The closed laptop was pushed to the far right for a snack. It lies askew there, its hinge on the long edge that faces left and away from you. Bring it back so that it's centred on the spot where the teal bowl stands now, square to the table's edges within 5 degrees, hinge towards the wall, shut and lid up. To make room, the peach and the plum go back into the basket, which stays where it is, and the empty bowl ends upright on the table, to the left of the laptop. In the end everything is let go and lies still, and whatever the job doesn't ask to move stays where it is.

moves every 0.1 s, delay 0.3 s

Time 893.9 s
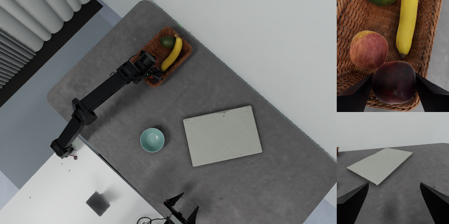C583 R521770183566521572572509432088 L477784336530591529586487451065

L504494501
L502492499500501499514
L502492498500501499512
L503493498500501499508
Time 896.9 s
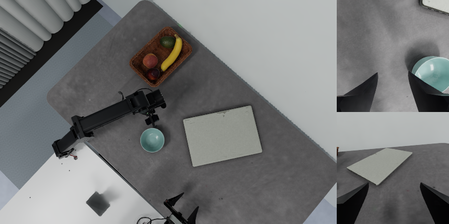C583 R521770183566521572572509432088 L475775281512599492539488409050

L496503490498503503500
L497502496
L498502498
L498502499
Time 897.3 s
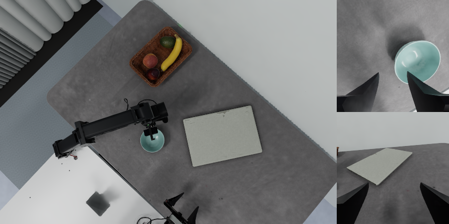C583 R521770183566521572572509432088 L474775267504599486523485404046

L498502499
L498502498
L498502499
hold
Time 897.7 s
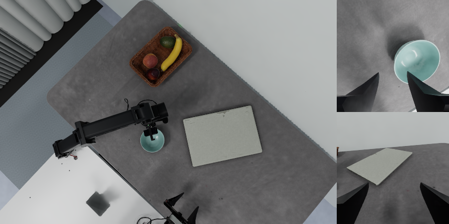C583 R521770183566521572572509432088 L474775267504599485523485404046

hold
hold
hold
L500508498
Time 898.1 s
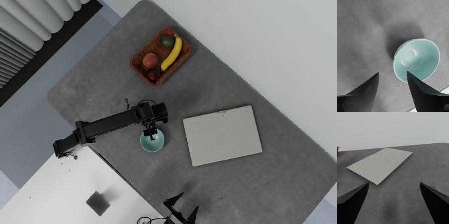C583 R521770183566521572572509432088 L474776267503599484523484404046

L500515497
L502522497
L505525496501500497500
L506525495501500497500
L506523496501499497500
L505515498501499497500
